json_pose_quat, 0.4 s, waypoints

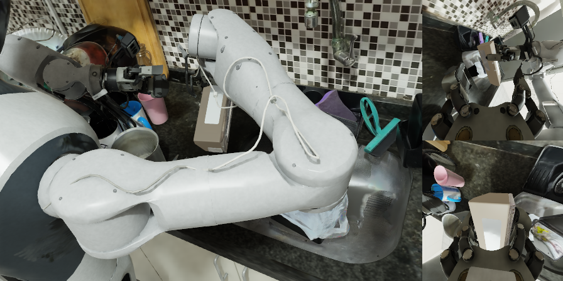R 448 -122 195, 37 41 -83, 38 -88 -27, 80. L 394 -8 244, 53 -83 -19, -37 -43 82, 95. Camera -140 -598 731, 54 50 -68, 51 -83 -21
{"right": {"position": [0.448, -0.122, 0.195], "rotation": [0.180, -0.944, -0.158, -0.228], "gripper": 0.080}, "left": {"position": [0.394, -0.008, 0.244], "rotation": [0.536, 0.771, -0.004, 0.344], "gripper": 0.095}}

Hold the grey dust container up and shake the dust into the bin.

{"right": {"position": [0.497, -0.139, 0.239], "rotation": [0.221, -0.917, -0.165, -0.290], "gripper": 0.039}, "left": {"position": [0.395, -0.074, 0.228], "rotation": [0.536, 0.772, -0.006, 0.342]}}
